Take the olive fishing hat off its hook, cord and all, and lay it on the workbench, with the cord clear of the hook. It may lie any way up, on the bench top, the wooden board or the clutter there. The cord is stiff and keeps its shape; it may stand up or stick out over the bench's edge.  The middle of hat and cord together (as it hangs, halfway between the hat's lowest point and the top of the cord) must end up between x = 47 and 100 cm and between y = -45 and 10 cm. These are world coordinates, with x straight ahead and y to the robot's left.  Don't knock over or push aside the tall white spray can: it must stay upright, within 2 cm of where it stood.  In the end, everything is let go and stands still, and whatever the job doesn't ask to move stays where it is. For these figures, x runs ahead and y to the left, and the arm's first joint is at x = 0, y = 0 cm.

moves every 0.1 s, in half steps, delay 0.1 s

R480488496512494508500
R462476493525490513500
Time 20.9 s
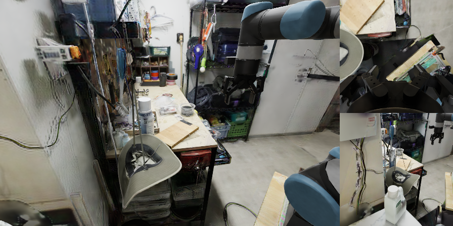C527 R566558384501600499600499509085

R444464488538484520500
R432458485546480523500
R425454483549478526500
R421452481552478527500
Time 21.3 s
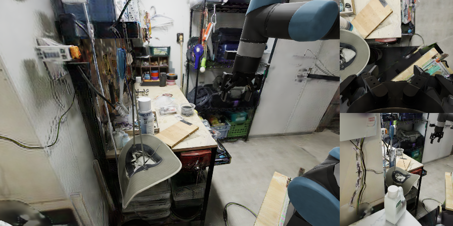C527 R559553383492599515599505516085

R421450481553478529500
R420450479553478529500
R420448479553478529500
R420448479553476529500
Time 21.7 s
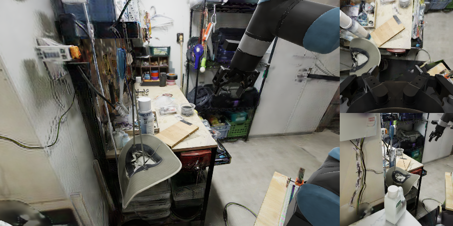C527 R550547381479591535596512527085

R420448479553476529500
R420450479553476529500
R422450478553478529500
R422450478553478529500
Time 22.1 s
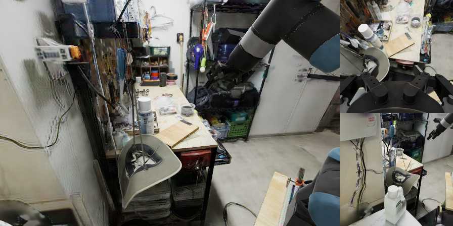C527 R540540379464578551591516539085

R422450478553478529500
R422450478552478527500
R422450478552478527500
R422452478552478527500
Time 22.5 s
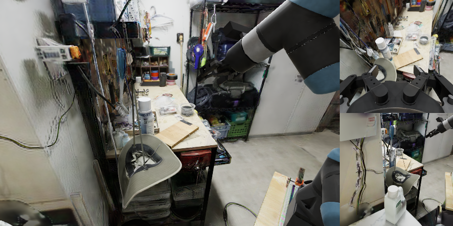C527 R530533377450560563584516551085

R422452478552478527500
R422452478552476527500
R424452477552476527500
R424452477554476526500
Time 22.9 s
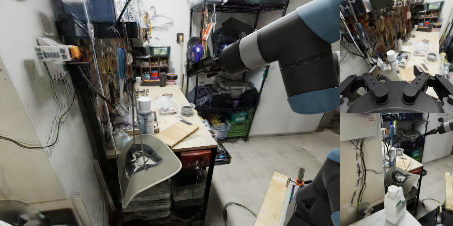C527 R520526375438539568577514562085

R443466482540482521500
R461478487528488514500
R480492489517494508500
R490500493508498503500
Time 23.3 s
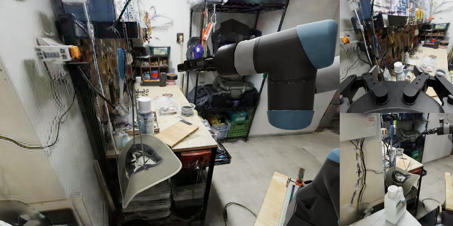C527 R514522373430522569571509569085

R496504495
R498506496
R499506498
R500506500
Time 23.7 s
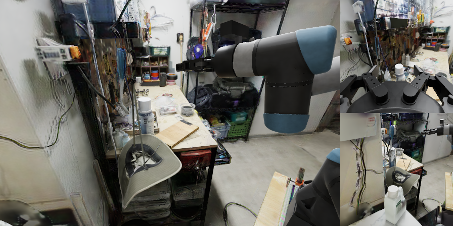C527 R513522373430520569571509570085

hold
hold
hold
hold
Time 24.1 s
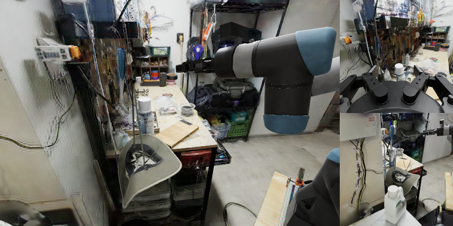C527 R513522372430521569571508570085

hold
R489504500500500500493
R480508500501502502493
R469514499501502502493
R462516499
R457518497503504501500
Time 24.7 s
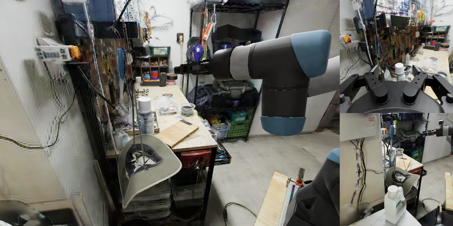C527 R511524373431521569572508569078

R460516498
R460516498503504503494
R459516496503504503494
R457516497503504503494
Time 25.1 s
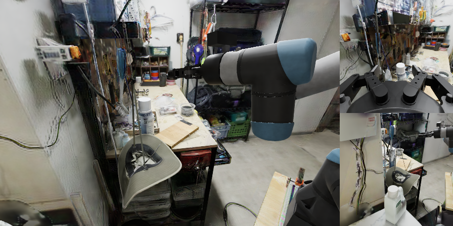C527 R506527373432520570573508568078

R455516498
R455516498
R457516497502502504500
R457516497502502504493
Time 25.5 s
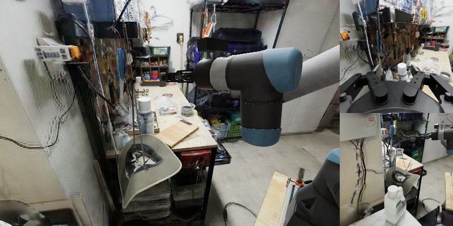C527 R501529372433519571574507567072

R457516497502504504493
R457518497503504503493
R455518498
R454518496
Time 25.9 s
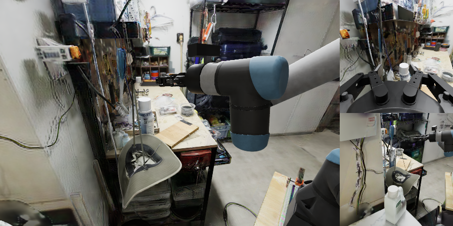C527 R496532372434518573574507566065

R457516497503504503500
R457516497503504503494
R458516499503504503494
R456518500503504503494
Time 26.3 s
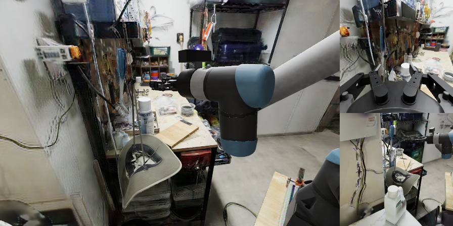C527 R491534372435517574575507565065

R454518501
R454518501
R459516501502502504500
R458516504501502502493
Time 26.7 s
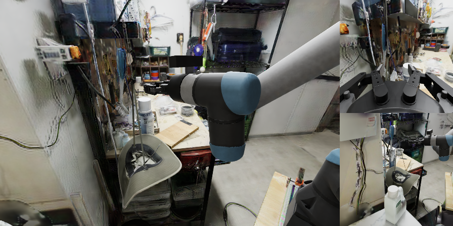C527 R486537373435516575576507564059

R457516506501502502493
R456516509501502502493
R454516510
R454516510
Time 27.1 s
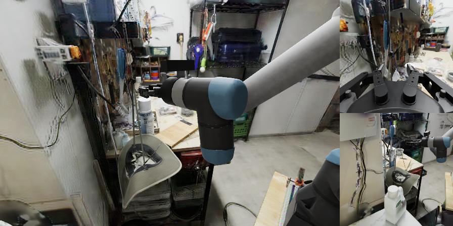C527 R481539374436515575577507564052

R458514510
R460514514501500502493
R462512517501500502493
R461512520501500502493
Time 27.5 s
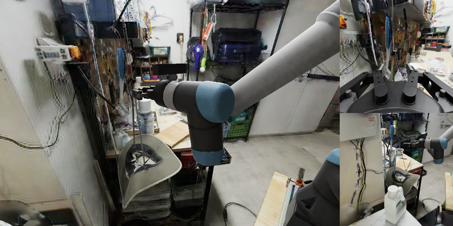C527 R477541375436515575577507564052

R462510523
R464510523
R467508524
R471506519
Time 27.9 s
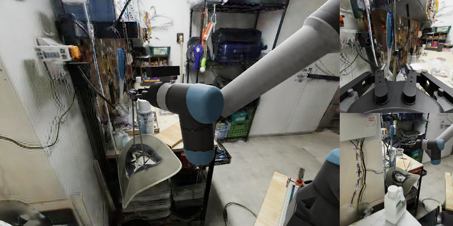C527 R472542377436515575577507564045

R474504520501500502494
R479504521501500502494
R480502520500500500494
R482502519
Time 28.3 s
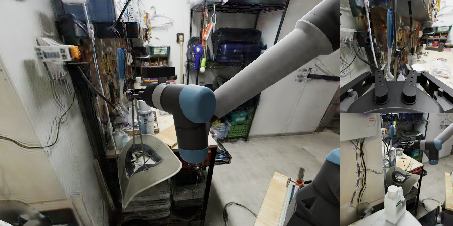C527 R470543380436515575577507564039

R484502518
R486502517
R485502515
R487502515
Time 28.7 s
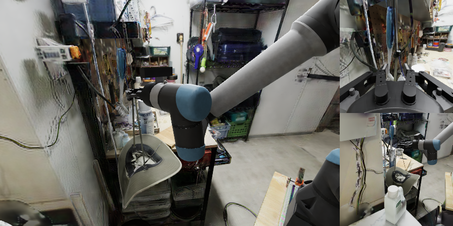C527 R468543382436515575577507564038

R489502514
R490502511
R490500511
R492500510
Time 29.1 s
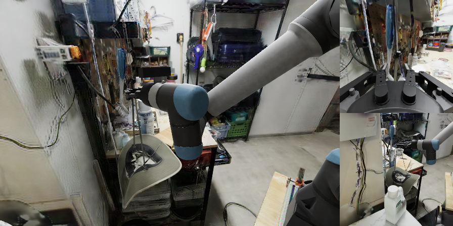C527 R467544383436515575577507564038

R492500510
R491500509
R493502508
R493502508
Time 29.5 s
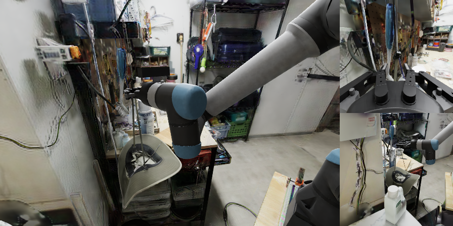C527 R466544384436515575577507564038

R493502508
R493502508
R493500508
R493500508
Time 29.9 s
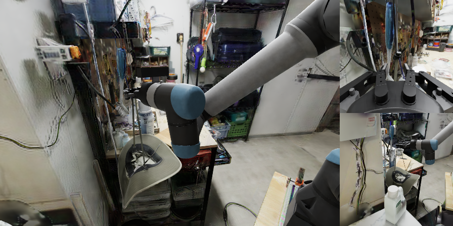C527 R465544385436515575577507564038

R493500508
R493500508
R494500507
R496500506
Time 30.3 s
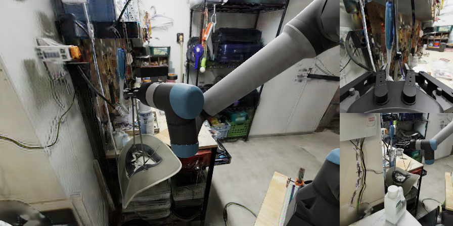C527 R465544385436515575577507564038

R497500503
R497500503
hold
hold
hold
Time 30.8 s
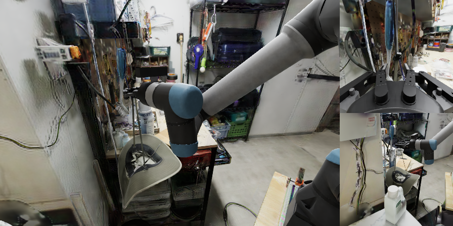C527 R464544386436515575577507564038

hold
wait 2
R502500499501500502461
R502500499501500502461
R502500499501500502461
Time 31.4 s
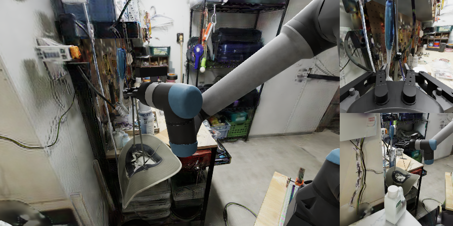C527 R464544386436515576577507564038

hold
R500502500500500500474
R500502500499500498488
R500502500499500498491
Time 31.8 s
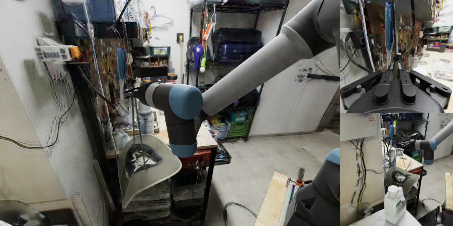C527 R464544386436514576577508564009

R500502500499500498491
R500502500499500498491
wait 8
R500496500
R500490500
R501482497
R500476496
R502470490
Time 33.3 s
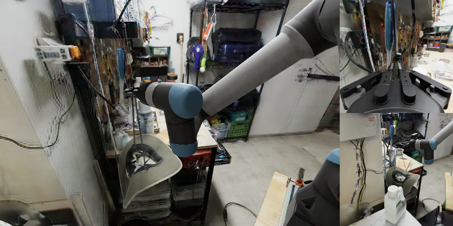C527 R465543386436515576577507564009

R503468483
R504464474
R505462467
R506460460
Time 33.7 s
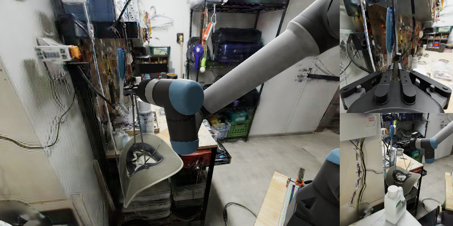C527 R465541384436515576577507563009

R508458455
R518452457
R526446460
R541442475
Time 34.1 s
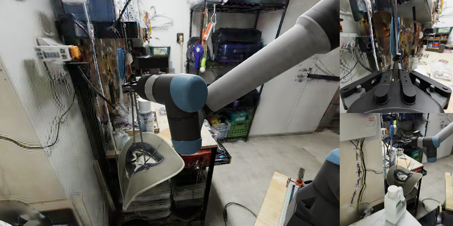C527 R466536379436515576577507563009

R553440491
R569436506
R578434518
R591426532
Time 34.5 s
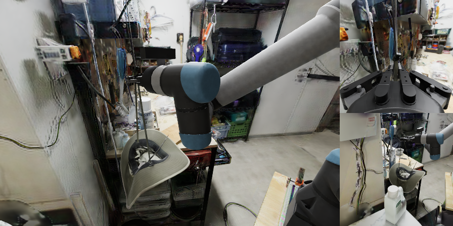C527 R473530379436515576577507564009

R598422542
R602418551
R602418557
R591424556
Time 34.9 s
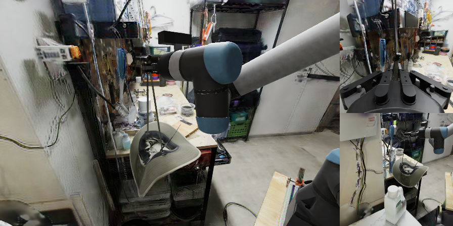C527 R484521384436515575577507564009

R580432552
R566444545
R556454536
R539466524
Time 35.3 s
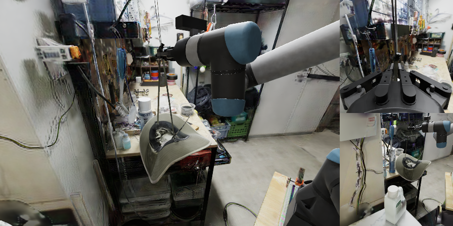C527 R493514390436515575577507564009

R526478515
R514486507
R508490503
R504492500
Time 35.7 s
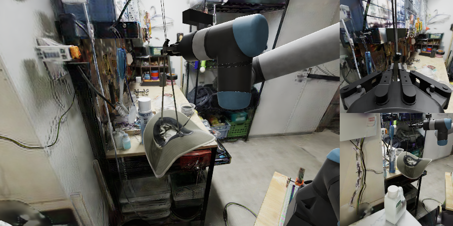C527 R496511392436515575577507564009

R504494500
R502494499
hold
hold
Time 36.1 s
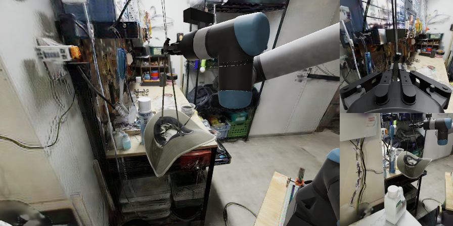C527 R496511392436515575577507564009

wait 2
R509500509
R516500517
R526500523
R531502530
R534502533
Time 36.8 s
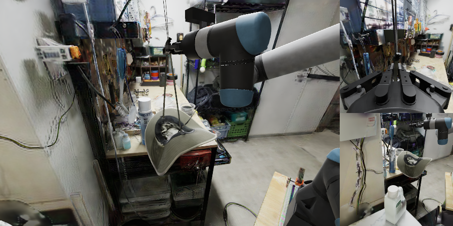C527 R498510394436515575577507564009

R537502534
R534502533
R533502534
R531502534
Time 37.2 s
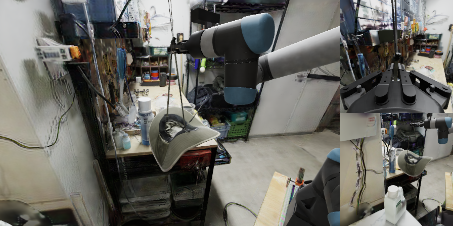C527 R502510398436515575577507564009

R532504536
R531504539
R531504539
R531504541
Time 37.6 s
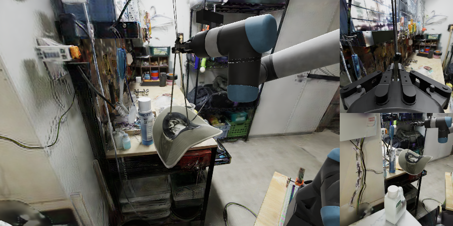C527 R506510403436514575577507564009

R530504537
R529504540
R527504541499500503491
R527504541
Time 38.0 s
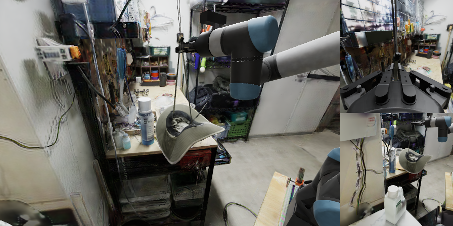C527 R510510407436514575577507564009

R526504543
R526504543
R526504543
R525502541
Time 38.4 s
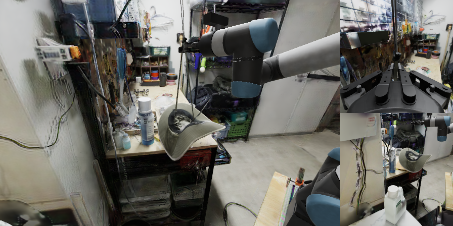C527 R513510412436514575577508564009

R523502542499500503491
R523502542
R521502543
R521504543499500503491
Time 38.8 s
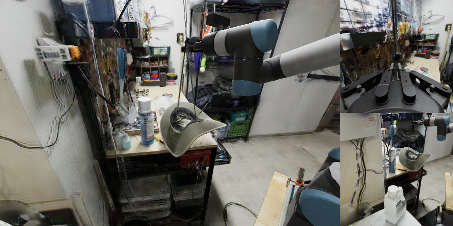C527 R515510417436514575577509564009

R522506545497500503491
R520504546
R520504544498500505491
R519504546
